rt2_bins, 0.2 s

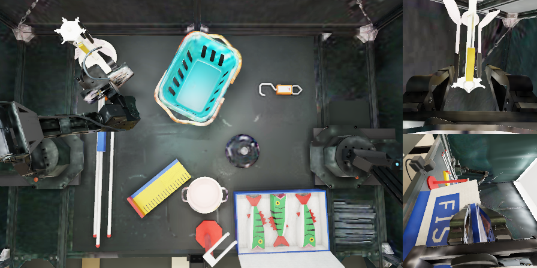R -354 -240 208, 50 87 2, -4 0 100, 15. L 273 301 151, 81 55 -18, -57 82 -5, 46. Camera -1 3 888, 9 -1 -100, 0 -100 1

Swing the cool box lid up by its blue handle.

0 128 128 128 127 129 128 85 128 128 128 128 128 128 59
